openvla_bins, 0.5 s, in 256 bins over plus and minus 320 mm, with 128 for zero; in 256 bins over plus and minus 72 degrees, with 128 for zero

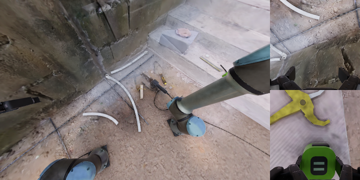R 812 -123 642, 0 40 92, -82 52 -23, 65. L -454 55 316, -16 -9 98, -95 29 -12, 87. Camera 753, 0 -39 -92

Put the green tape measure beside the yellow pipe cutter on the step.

128 126 124 128 128 128 247 128 128 128 128 128 128 255
